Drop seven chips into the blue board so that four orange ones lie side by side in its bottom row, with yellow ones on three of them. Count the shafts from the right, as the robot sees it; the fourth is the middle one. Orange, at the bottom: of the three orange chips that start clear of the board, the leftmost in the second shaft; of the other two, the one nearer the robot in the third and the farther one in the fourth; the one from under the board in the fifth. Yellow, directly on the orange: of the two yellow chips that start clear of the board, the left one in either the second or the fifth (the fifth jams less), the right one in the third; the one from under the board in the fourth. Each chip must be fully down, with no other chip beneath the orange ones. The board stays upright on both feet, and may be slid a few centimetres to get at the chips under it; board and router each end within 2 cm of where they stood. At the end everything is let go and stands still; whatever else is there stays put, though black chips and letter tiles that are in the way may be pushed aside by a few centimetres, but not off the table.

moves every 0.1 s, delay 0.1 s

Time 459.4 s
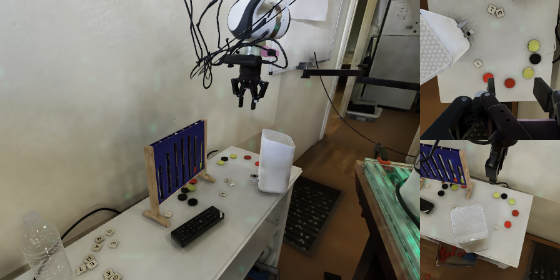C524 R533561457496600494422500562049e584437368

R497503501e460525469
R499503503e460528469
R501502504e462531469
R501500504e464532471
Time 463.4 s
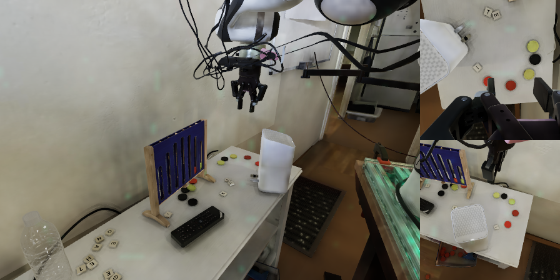C524 R532565456494600495429499571049e555470345

R513536519499529501500
R516538522499529501500
R517538523499529501500
R518538522499529502500
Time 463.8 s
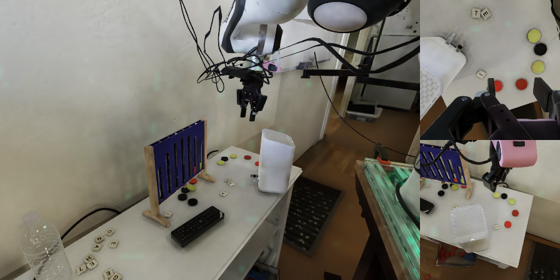C524 R536575460490599495451499587049e553472349

R518538521499529502500
R518538520499528505500
R519538519499528506500
R520538517498525511500
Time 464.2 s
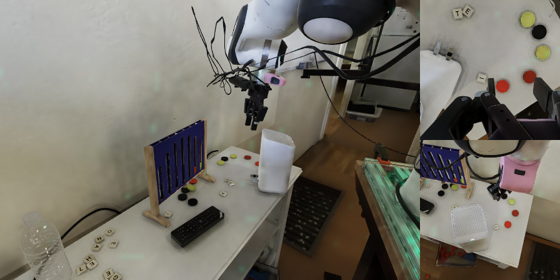C524 R541587464482598497480499598049e552476356

R521537516498523515500
R521536515499518519500
R522535514499513522500
R522534512500509525500
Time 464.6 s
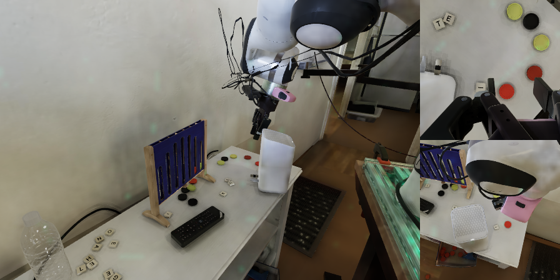C524 R546597467467594500497499600049e551479363

R521532509500506527500
R519529507500504529500
R518525506501502530500
R512515507501501522500
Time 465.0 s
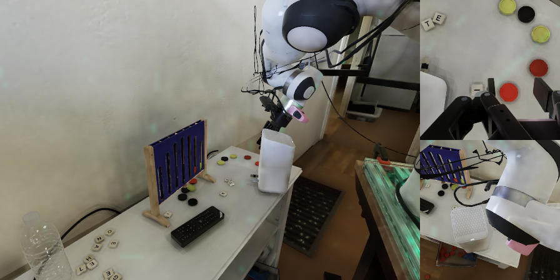C524 R553609467442581501502500600049e554481378

R512513507502501520500
R510512505502501519500
R509514503502500518500
R510513504502500514500
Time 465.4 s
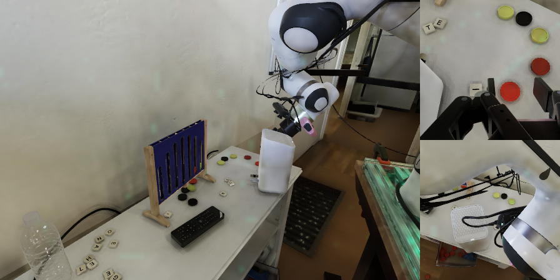C524 R554612467430571502503500600049e557483389

R512513505502501513500
R512513506501501513500
R511514506501500513500
R512515506501500513500
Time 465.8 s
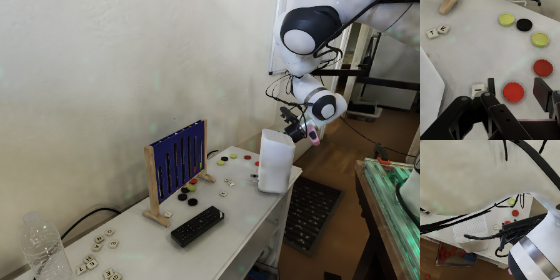C524 R556613466421562502503500600049e560485396

R512515507501500511500
R513515506501500510500
R513515506501500510500
R512514505501500508500
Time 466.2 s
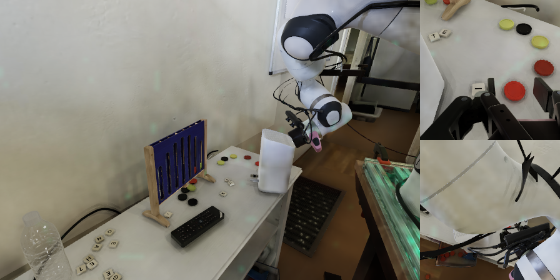C524 R557615466416554502503500600049e563489402

R511513505500500506500
R510511505500500504500
R508509505
R508508505
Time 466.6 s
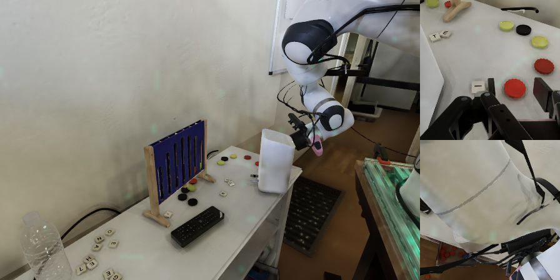C524 R557616466414550502502500600049e565491405

R508508505
R509508504
R509508504
R507506503
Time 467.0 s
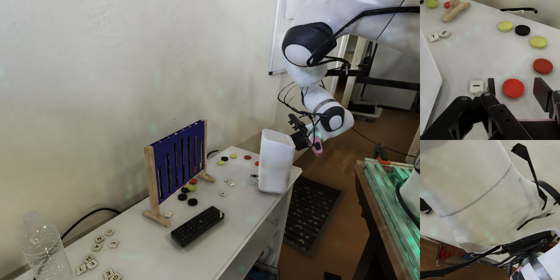C524 R559617467413549502503500600049e565493406

R504504502
hold
R498498500
R498497500
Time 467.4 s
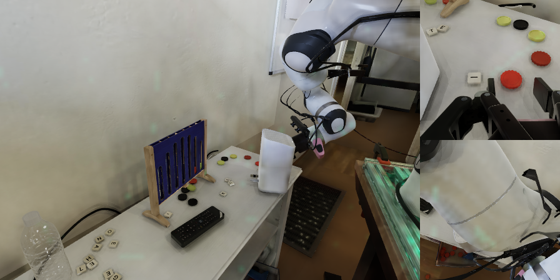C524 R560619467413549502503500600049e566496407

R498497500
R499497499
R499498499
R499498499
R499498499
R500498499
R500498499
R500498499
R501498500
R501498500
R501498500
